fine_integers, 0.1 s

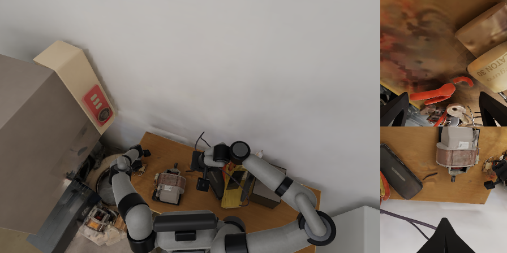R 230 -60 484, 11 23 -97, 17 95 25, 0. L 442 326 24, -10 21 -97, -86 -51 -2, 66. Camera -108 -21 1366, 52 -1 -85, -6 -100 -2
23026,-6014,48373,2804,30202,3712,0,44240,32641,2404,-26080,14764,2849,6624

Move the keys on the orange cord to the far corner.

23025,-6014,48378,2801,30198,3707,0,44588,33394,2070,-26056,14609,2798,6756
